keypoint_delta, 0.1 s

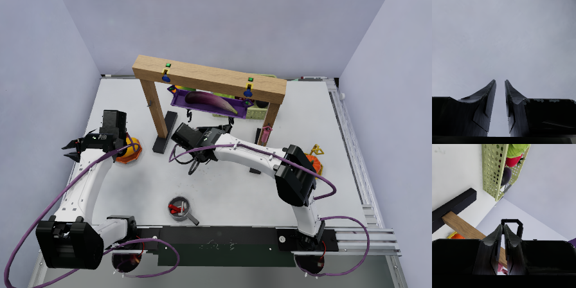R 48 760 517, 27 49 83, -15 -83 53, 5. L -440 700 387, -83 49 26, 15 65 -75, 17. Camera 944, 1 86 51, 100 -1 0

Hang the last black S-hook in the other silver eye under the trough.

R499501500495498503497507498 L500500500501502497499497504
